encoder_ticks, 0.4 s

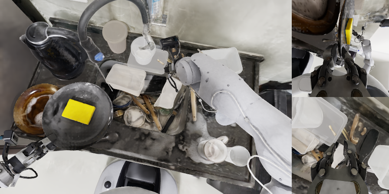R joints 25 -81 -43 -67 42 11 32, 598 -22 153, 43 29 -86, 51 -86 -3, 25. L joints 156 -77 -147 -135 -39 4 -56, 196 358 212, 78 -46 -43, 37 -22 90, 9. Camera 245 19 859, 26 5 -96, 20 -98 0
2338,1122,1557,1290,2521,2174,2411,25,3824,1169,378,514,1600,2098,1412,9

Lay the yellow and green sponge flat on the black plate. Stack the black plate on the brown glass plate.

2338,1122,1557,1290,2521,2175,2411,24,3823,1033,355,505,1600,2123,1473,0
